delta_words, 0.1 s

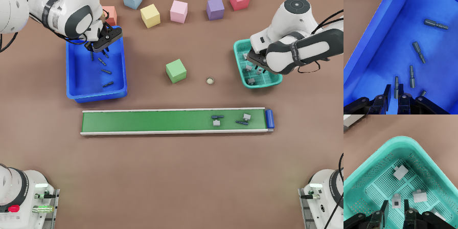R 335 992 553, 0 100 -1, -85 0 53, 26. L -293 986 637, -2 100 -1, -76 -2 -65, 13. Camera 1038, -2 94 34, 100 2 0

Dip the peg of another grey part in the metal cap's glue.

R right 0 close 1 L down 16 near 2 tipaway 1 cw 1 tipright 1 open 1
